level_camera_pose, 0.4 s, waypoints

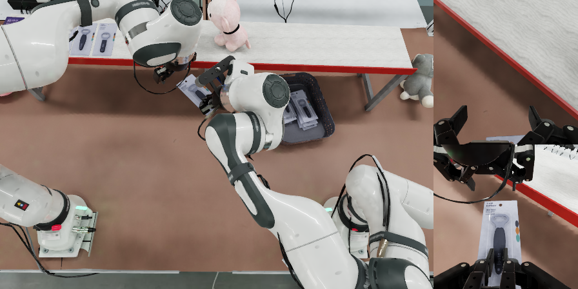R -16 737 474, -42 78 46, 74 1 67, 17. L -131 743 576, -21 94 26, 77 0 63, 89. Camera 1075, 2 92 40, 100 -2 0
R496684369458578546574501567017 L467686394479594526577500563089

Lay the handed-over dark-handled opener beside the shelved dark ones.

R496685368458578547574500567000 L473686392477594525574500568089
